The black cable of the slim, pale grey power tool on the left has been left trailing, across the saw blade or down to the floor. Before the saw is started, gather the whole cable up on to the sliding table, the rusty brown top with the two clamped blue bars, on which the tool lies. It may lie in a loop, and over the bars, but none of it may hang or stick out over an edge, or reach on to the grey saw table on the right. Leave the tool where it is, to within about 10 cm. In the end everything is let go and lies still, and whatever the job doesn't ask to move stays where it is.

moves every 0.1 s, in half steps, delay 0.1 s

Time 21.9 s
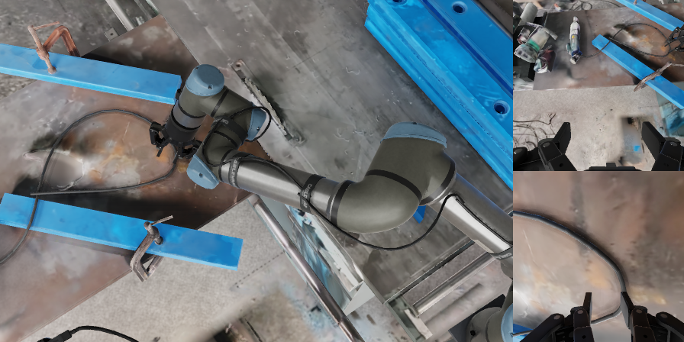C568 R445875411463591483591531472039 L419775271472587541585503553087

hold
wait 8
R506486503
R512472505
R525438511
R535412516
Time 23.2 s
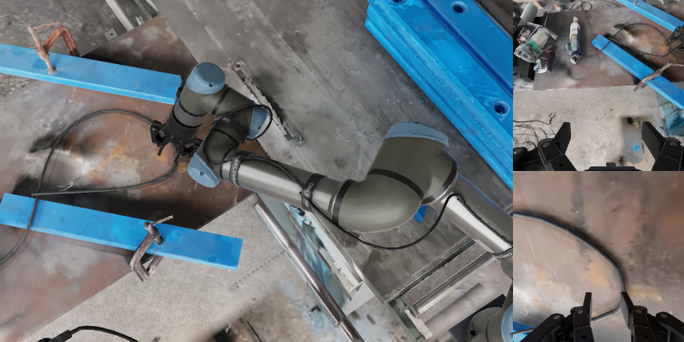C568 R447871411463591483591531472039 L419775271472587541585503553087

R548386517
R554376518
R561370513500500500520
R563372509500500500520
R562380503500500500534
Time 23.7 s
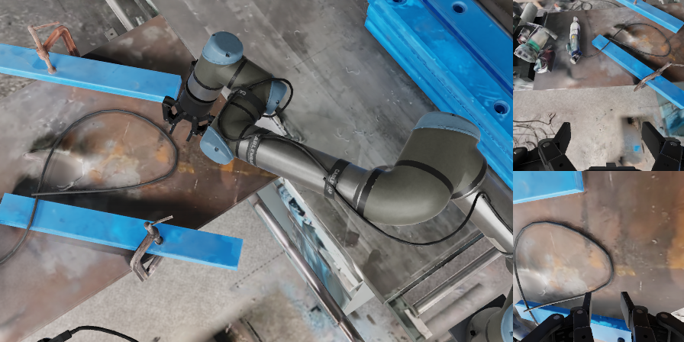C568 R459844415464592483591531472051 L419775271472587541585503553087

R560386500502500502522
R550406499502500502524
R544420501500500500515
R530446501500500500514
R522458500500500500505
